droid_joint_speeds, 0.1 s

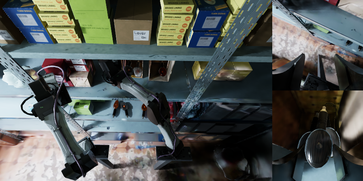R joints 48 125 119 -21 38 16, 469 133 432, 93 12 -35, 13 -99 1, 53. L joints 36 56 76 -64 9 8, 201 369 472, 67 29 -68, 41 -91 1, 59. Camera -163 -20 1143, 54 1 -84, 2 -100 1

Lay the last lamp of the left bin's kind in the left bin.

[0.00, 0.00, -0.01, 0.04, 0.02, -0.02, 0.24, 0.00, 0.00, 0.00, 0.00, 0.00, 0.00, 0.32]
